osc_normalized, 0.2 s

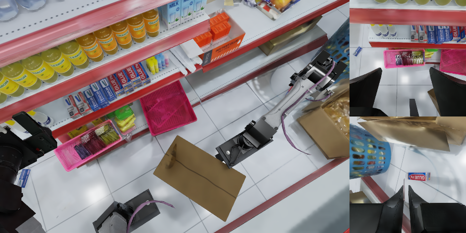R 61 -851 272, -47 -70 -54, -27 70 -67, 7. L 276 319 732, 84 1 -54, 1 -100 -1, 87. Camera 14 59 1154, 30 -17 -94, -50 -87 0

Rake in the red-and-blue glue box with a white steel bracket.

[-0.040, 0.172, 0.035, 0.032, 0.010, -0.033, 1.00, 0.000, 0.000, 0.000, 0.000, 0.000, 0.000, -1.00]
